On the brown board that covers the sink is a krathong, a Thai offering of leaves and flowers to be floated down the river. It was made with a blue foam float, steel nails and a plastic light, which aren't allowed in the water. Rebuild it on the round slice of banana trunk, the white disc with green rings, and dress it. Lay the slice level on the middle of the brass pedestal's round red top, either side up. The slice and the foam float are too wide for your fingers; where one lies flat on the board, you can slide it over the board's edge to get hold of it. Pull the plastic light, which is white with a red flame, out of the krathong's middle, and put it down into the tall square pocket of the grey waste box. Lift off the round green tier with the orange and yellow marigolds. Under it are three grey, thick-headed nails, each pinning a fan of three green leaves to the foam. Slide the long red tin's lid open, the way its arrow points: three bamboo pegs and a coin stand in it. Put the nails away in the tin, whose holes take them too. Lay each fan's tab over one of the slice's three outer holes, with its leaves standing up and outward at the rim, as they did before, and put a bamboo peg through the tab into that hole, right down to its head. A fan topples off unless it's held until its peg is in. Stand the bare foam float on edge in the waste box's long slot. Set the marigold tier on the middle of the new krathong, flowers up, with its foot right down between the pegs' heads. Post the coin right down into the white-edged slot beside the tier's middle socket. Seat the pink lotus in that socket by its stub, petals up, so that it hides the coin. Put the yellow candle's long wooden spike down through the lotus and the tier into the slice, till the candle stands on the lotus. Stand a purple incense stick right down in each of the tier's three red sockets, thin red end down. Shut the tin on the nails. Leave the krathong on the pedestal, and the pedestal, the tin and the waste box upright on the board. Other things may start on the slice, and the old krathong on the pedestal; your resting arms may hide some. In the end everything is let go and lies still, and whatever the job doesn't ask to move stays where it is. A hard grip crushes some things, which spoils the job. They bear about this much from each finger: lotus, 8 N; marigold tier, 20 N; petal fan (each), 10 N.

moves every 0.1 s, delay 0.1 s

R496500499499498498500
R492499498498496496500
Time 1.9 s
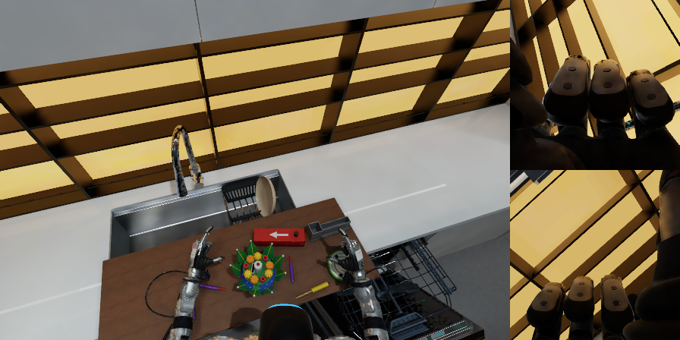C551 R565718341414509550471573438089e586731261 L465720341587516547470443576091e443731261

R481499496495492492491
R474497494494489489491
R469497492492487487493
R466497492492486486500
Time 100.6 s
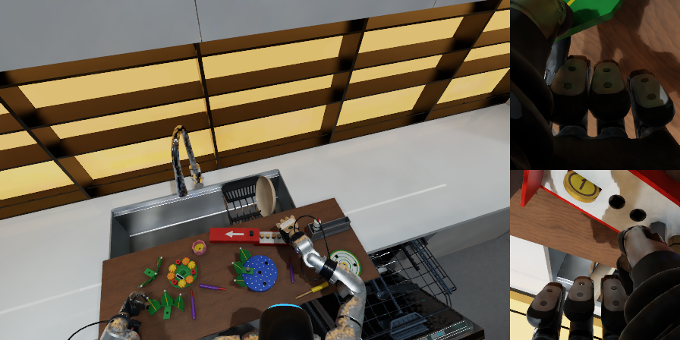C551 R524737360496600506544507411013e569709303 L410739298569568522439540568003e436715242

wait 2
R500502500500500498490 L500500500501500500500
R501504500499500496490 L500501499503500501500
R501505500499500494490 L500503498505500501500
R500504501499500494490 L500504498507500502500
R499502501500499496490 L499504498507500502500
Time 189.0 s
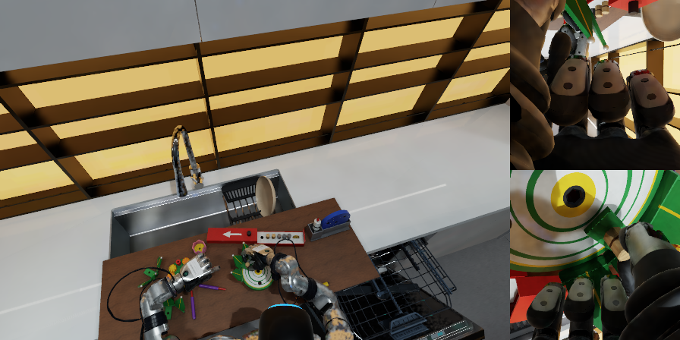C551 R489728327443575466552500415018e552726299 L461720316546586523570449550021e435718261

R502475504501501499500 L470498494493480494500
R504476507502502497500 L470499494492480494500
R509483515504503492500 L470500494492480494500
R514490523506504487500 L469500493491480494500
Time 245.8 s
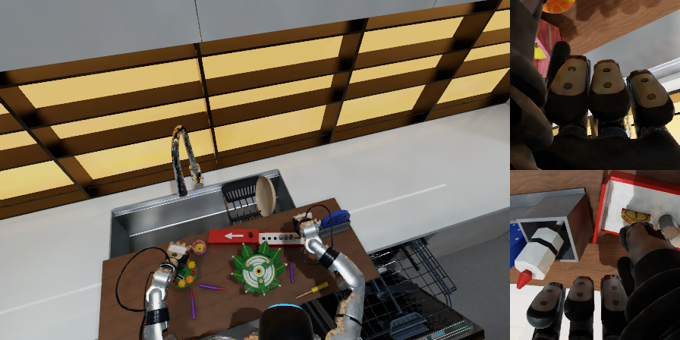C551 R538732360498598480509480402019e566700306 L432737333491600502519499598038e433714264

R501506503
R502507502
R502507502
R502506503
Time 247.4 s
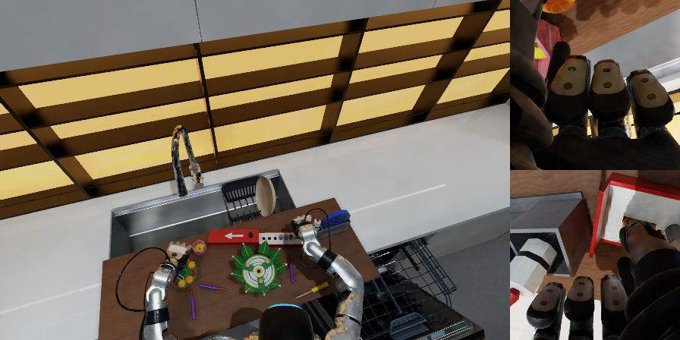C551 R539737361500598482509482402019e566703306 L432737333491600502519499598038e433714263

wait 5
L500501500500497500500
L500502500500494500500
L501503499500489500500
L501505499500485499500
L500507499500484500500
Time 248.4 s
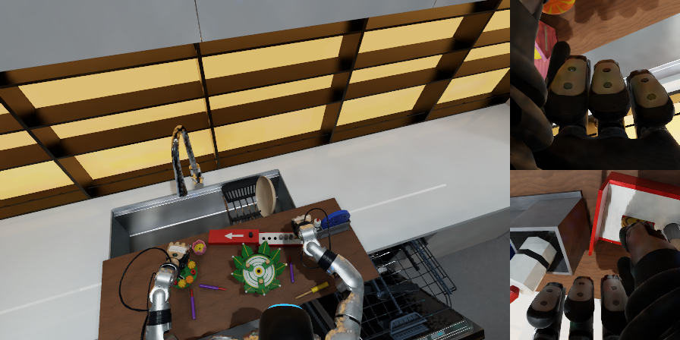C551 R538737361500598482509482402019e566703306 L432737333491600502510499599038e434716263

L499509499500484500500
L499515498499489500494
L499517498499493500494
L499517499499497501493
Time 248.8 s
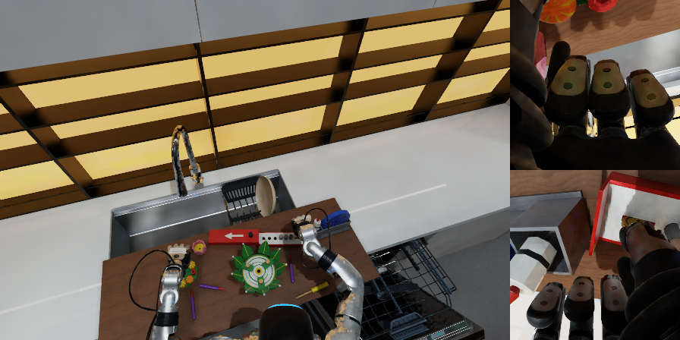C551 R538737361500598482509482402019e566703306 L432740333491600501494498600037e435720262

L501515499499500501494
L501511499
L501509498
L501506498499500500491
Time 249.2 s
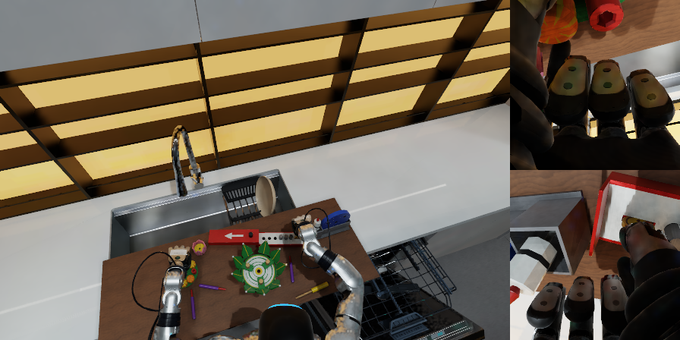C551 R539737361500598482509482402019e566703306 L431743334491600501492498600030e436721262

L501505498499500500491
L501504499499500500484
L501504498499500500491
L501504498499500500491
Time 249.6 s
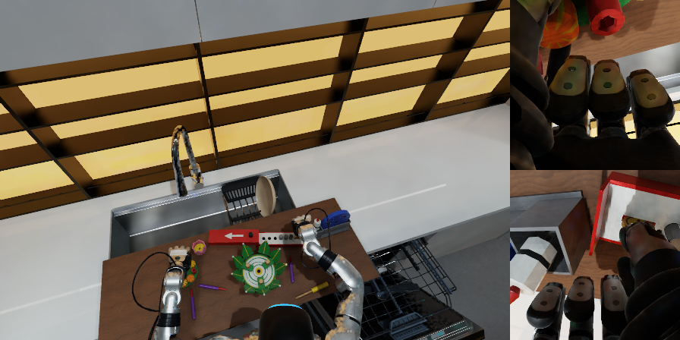C551 R539737361500598482509482402019e566703306 L431744334490600501492498600026e436721262

L501501498499500500491
L501498499
L501492499
L501485499
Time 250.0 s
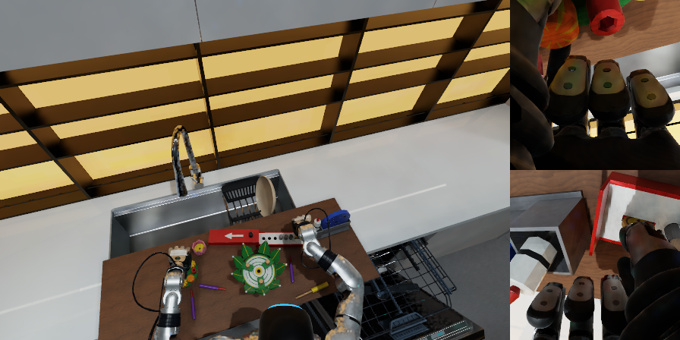C551 R539737361500598482509482402019e566703306 L431744333490599500492499600026e436721262

L501483500
L501481503
L500486503
L500490503
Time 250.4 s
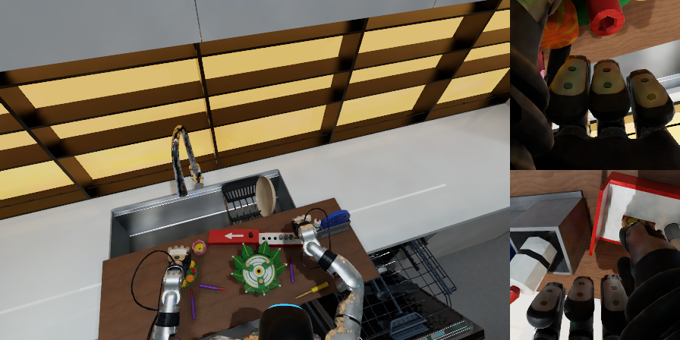C551 R539737361500598482509482402019e566703306 L432741332490599498492501600026e435720262

L500492502
L500493502
L500493502
L500493502
L500495502
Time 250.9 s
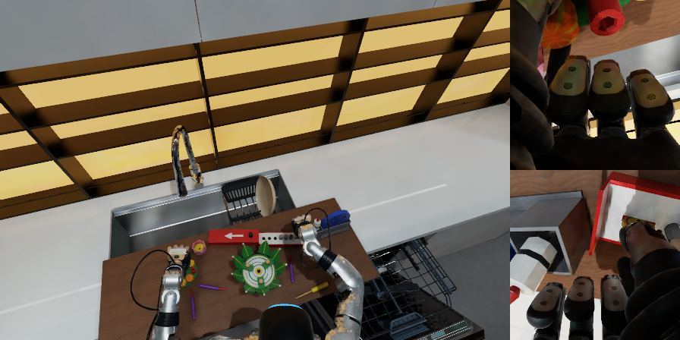C551 R539737361500598482509482402019e566703306 L432740333490599499492500600026e435720263

L500496502
L500498501
hold
hold
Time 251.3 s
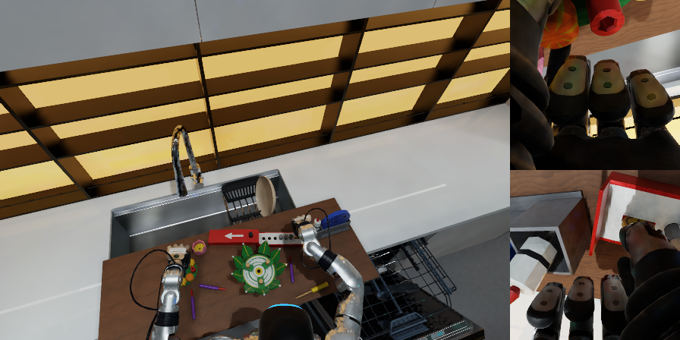C551 R539737361500598482509482402019e566703306 L432739333490600500492499600026e435719263

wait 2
L504494500500501500490
L507489500500503500490
L515477499500506499490
L521469498499509499490
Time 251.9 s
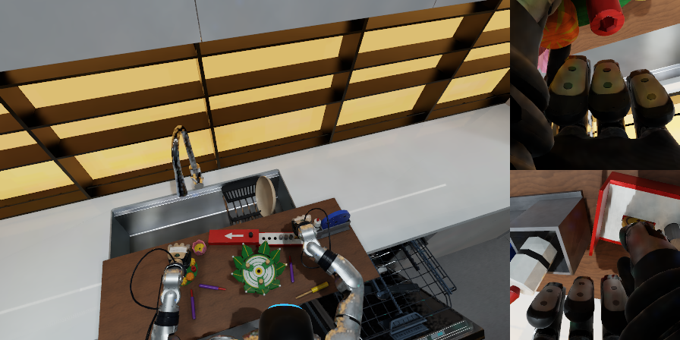C551 R539737361500598482509482402019e566703306 L433736333490600500494499600026e435718263

L528462498499511500490
L530460497499511500490
L530460496499511499490
L529461495498511498490
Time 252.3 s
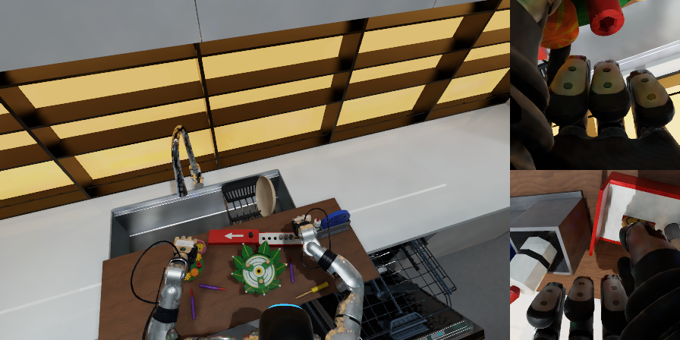C551 R539737361500598482509482402019e566703306 L442721333489599503507498600026e433712267

L530465495498512498490
L532469495497513499490
L535480496496514499490
L537489496495514499490
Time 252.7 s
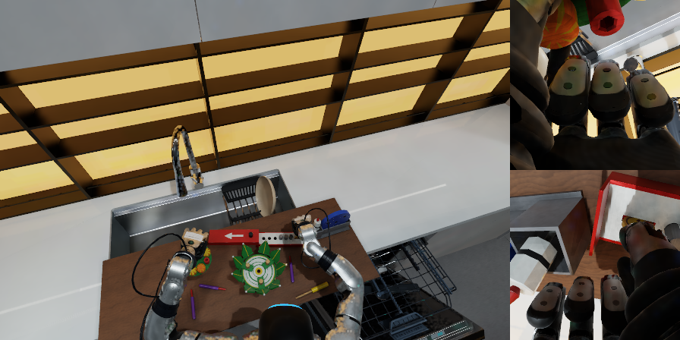C551 R539737361500598482509482402019e566703306 L454705332490599507523495597026e433703273

L527500497494510499490
L528505497495511500490
L532507497496513500490e503494509
L532506497497513499490e503495509
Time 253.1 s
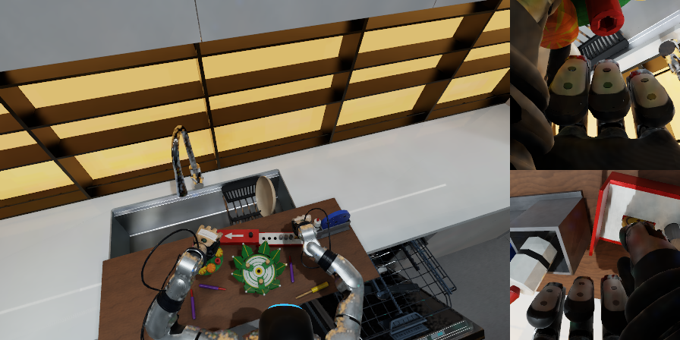C551 R539737361500598482509482402019e566703306 L465702331491599506538497592026e434699278

L533507497497513499490
L537506498497514499490
L533505499498513500490
L532506499497512500490
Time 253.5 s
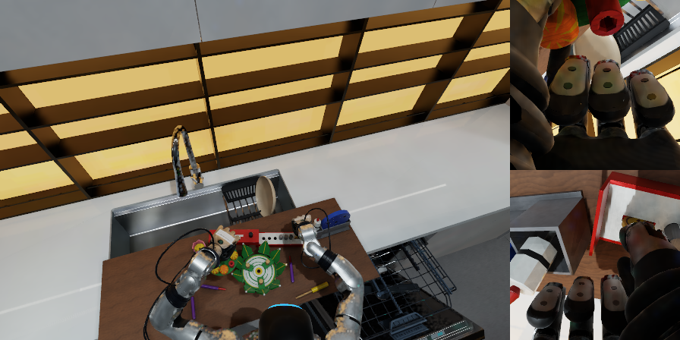C551 R539737361500598482509482402019e566703306 L478702329493599508554497584026e437698283

L535506499497513500490
L532504499498512500490
L532505499498512501490
L535505499498513501490e516496519
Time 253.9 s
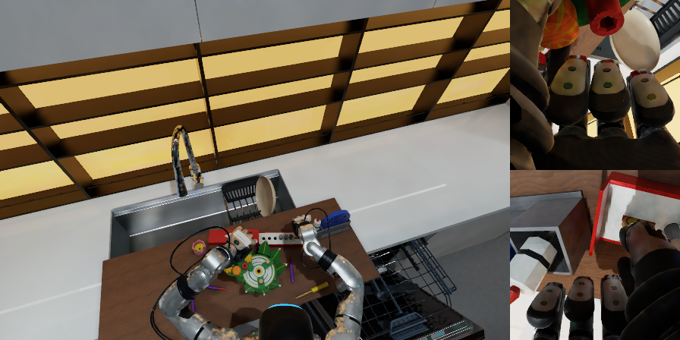C551 R539737361500598482509482402019e566703306 L490703328495600508568498573026e441699290

L532504500499512501490e515495517
L529513501498510500490
L528519500497510500490
L521516501499508500490
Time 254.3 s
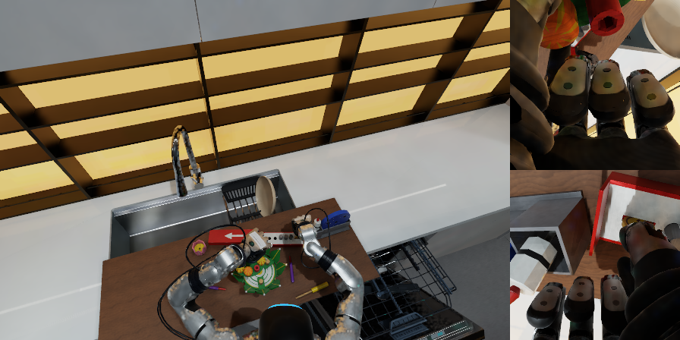C551 R539737361500598482509482402019e566703306 L501705327496600508578499562026e445698295

L513517502500505501490
L508519502
L508519502500502501490
L507515502500502501490
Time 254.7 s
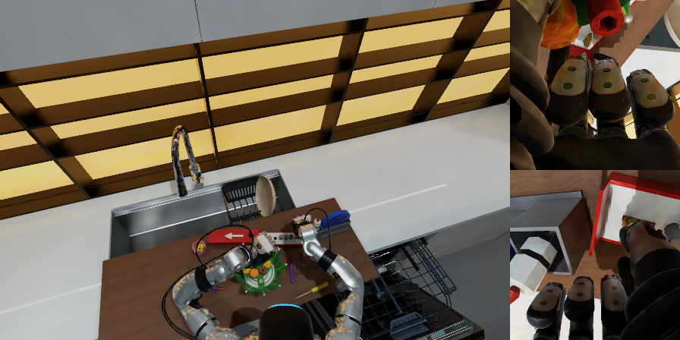C551 R539737361500598482509482402019e566703306 L506711327496600507582499557026e447702297

L506512502
L504509501500502500490
L504508501
L504508501
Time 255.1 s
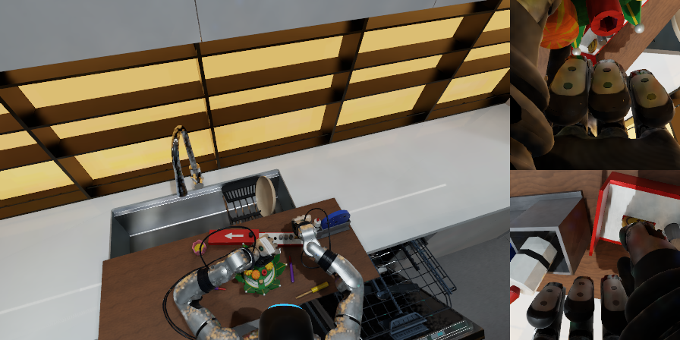C551 R539737361500598482509482402019e566703306 L507715327496600507583500556026e448704297

L504509501
L504509501501501500490
L504507502
L503504502
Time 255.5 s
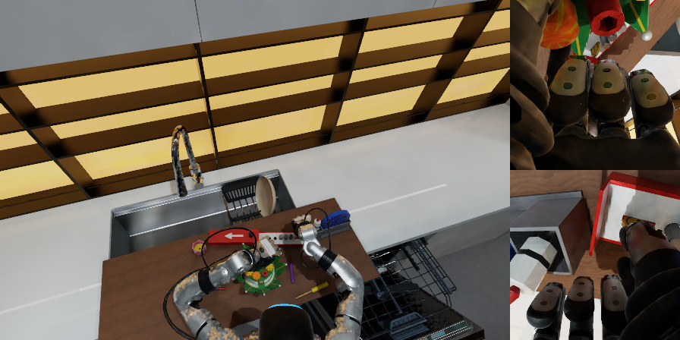C551 R539737361500598482509482402019e566703306 L508718327496600507583499555026e447705297

L503502501
L502502501
L502501501
L502501501
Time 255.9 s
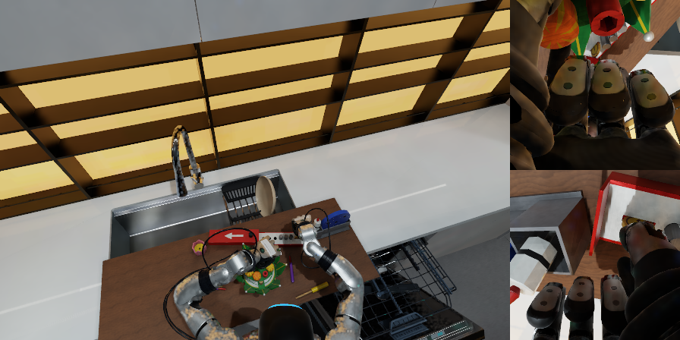C551 R539737361500598482509482402019e566703306 L508719327496600508584499555026e448706297

hold
hold
hold
hold
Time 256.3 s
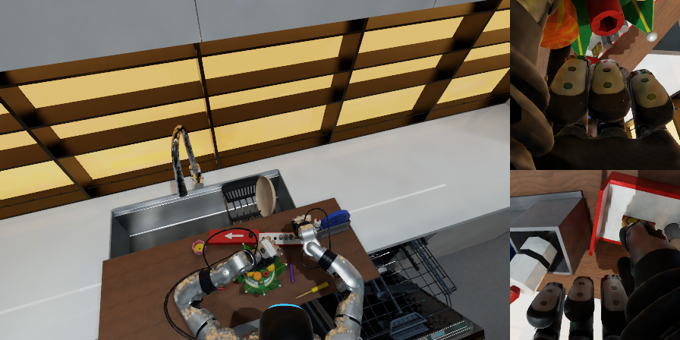C551 R539737361500598482509482402019e566703306 L508719327496600508584499555026e448706297

hold
L500501500
L500502499500501501490
L500505499
L500507498
L500509499
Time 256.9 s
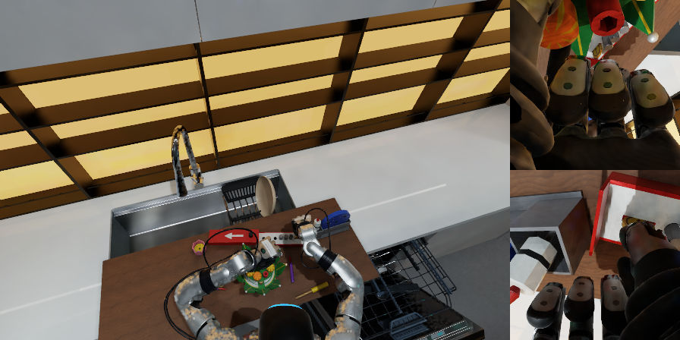C551 R539737361500598482509482402019e566703306 L508720327495600508584500554026e448706297

L500509499
L500509499
L500508499
L500508499
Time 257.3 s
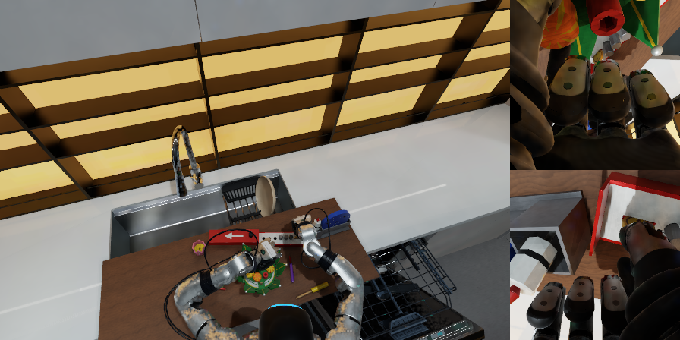C551 R539737361500598482509482402019e566703306 L508723327495600507584500554026e447708296

L500508499
L500506499
L500504499
L500503498
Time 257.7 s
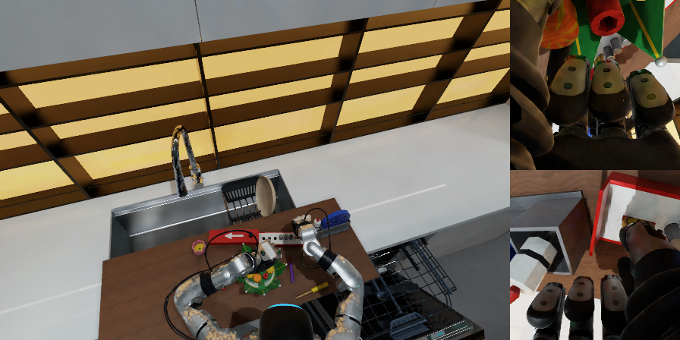C551 R539737361500598482509482402019e566703306 L508725327495600508584500554026e447709296

L500502498
L500501498
hold
hold
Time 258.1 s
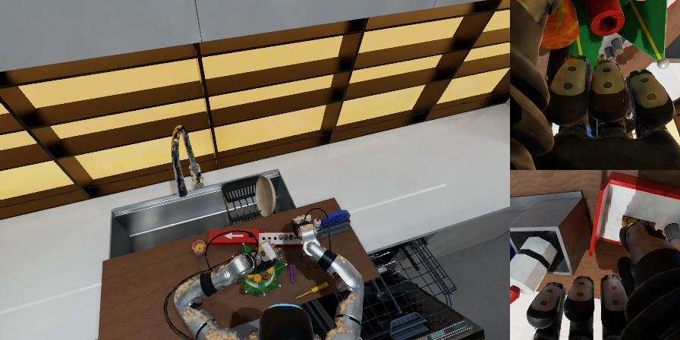C551 R539737361500598482509482402019e566703306 L508725327495600508584500554026e447709295

hold
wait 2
L500501500
L500502500
L500502500500501500514
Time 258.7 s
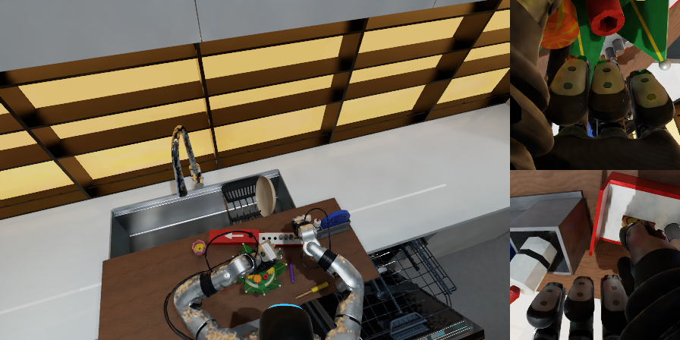C551 R539737361500598482509482402019e566703306 L508725327495600508584500554026e447709295

L500501500500501500513
L500500500500501500506
hold
R499501501
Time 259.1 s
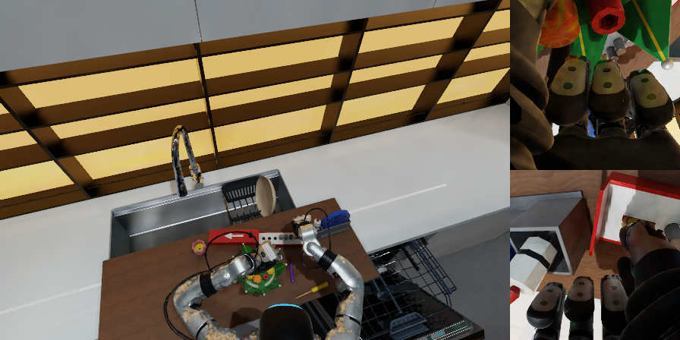C551 R539737361500598482509482402019e566703306 L508726326496600508585499553031e447709295

R499503501500501500500
R499507501 L500496500
R498511500500502500500 L500492500
R499515499499502500494 L498483500500499500500
